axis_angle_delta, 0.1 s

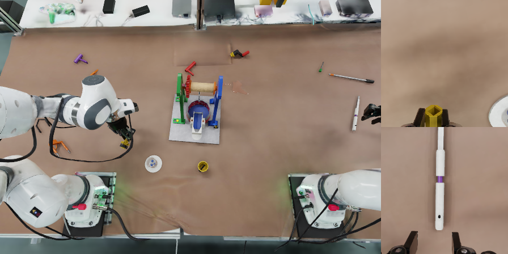R 299 -774 102, -2 1 -100, -40 -92 0, 39. L 233 351 76, -28 -2 -96, -33 -94 12, 18. Camera -10 28 930, 33 2 -94, 0 -100 -3

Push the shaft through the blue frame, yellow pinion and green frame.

right position: -0.6 0.1 -0.2; rotation: 0.25 0.96 -0.12 1.2; gripper: 4.0
left rotation: 0.41 0.89 -0.21 0.1; gripper: 0.0
